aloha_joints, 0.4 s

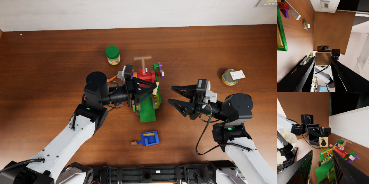R joints 1 62 22 39 -67 7, 258 -85 254, 37 93 0, 92 -36 -14, 47. L joints -22 80 40 30 57 -87, 282 -18 255, 18 -98 -8, 11 -6 99, 35. Camera 67 31 785, 36 0 -93, -2 -100 -1
[-0.389, 1.392, 0.692, 0.526, 1.003, -1.513, 0.36, 0.023, 1.077, 0.380, 0.687, -1.175, 0.130, 0.48]

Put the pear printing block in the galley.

[-0.405, 1.396, 0.697, 0.541, 1.006, -1.544, 0.00, 0.023, 1.074, 0.380, 0.688, -1.174, 0.130, 0.49]
